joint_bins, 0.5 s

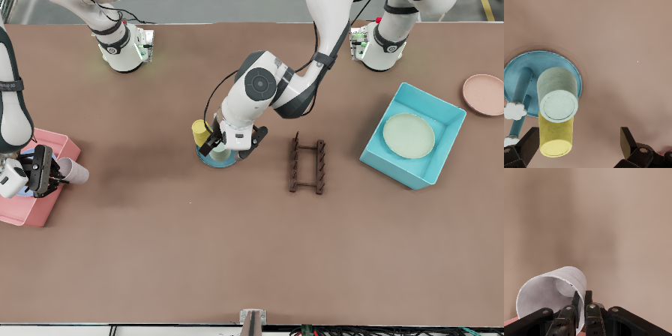R joints 2 20 -13 -107 17 118 -108, 589 -576 160, -12 20 -97, 99 1 -12, 6. L joints -60 39 14 -79 -35 129 -83, 478 -113 200, -5 -40 -91, 81 -56 20, 86. Camera 866 22 1032, -34 -2 -94, -1 100 -2

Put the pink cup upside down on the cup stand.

108 134 144 135 188 95 95 0 152 123 98 113 65 169 180 254
